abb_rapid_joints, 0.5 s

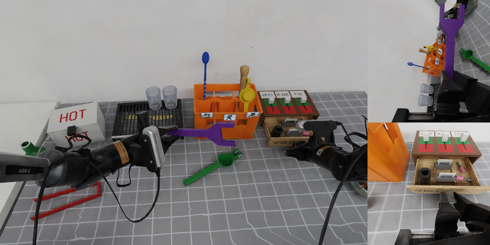R joints 1 111 -35 2 -28 -1, 399 -302 29, 72 0 -69, -1 -100 0, 22. L joints -14 103 -35 47 -55 36, 356 73 162, 59 -77 -26, -53 -12 -84, 18. Camera 11 35 589, 66 2 -75, 0 -100 -3
T_ROB_R: MoveAbsJ [0.6,110.9,-34.9,2.0,-28.4,-0.9], vmax, fine, tool0;
T_ROB_R: g_MoveTo 21.9;
T_ROB_L: MoveAbsJ [-14.2,103.0,-34.9,47.5,-55.2,35.8], vmax, fine, tool0;
T_ROB_L: g_MoveTo 17.7;

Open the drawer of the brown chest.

T_ROB_R: MoveAbsJ [0.3,108.9,-30.7,1.4,-29.6,-0.5], vmax, fine, tool0;
T_ROB_R: g_MoveTo 11.6;
T_ROB_L: MoveAbsJ [-14.7,103.0,-34.8,47.1,-55.1,36.0], vmax, fine, tool0;
T_ROB_L: g_MoveTo 0.0;
